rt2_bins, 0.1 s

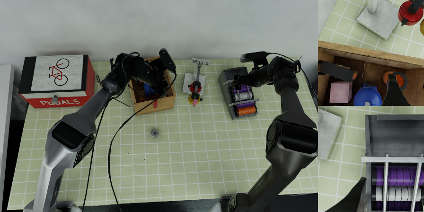R 448 -399 118, 33 6 -94, 15 -99 -1, 100. L 435 -76 149, 19 -49 -85, -93 -36 0, 36. Camera -1 -7 909, 41 -6 -91, -5 -100 4

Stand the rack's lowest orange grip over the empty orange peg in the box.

0 122 127 126 128 129 128 0 128 128 128 128 128 128 167
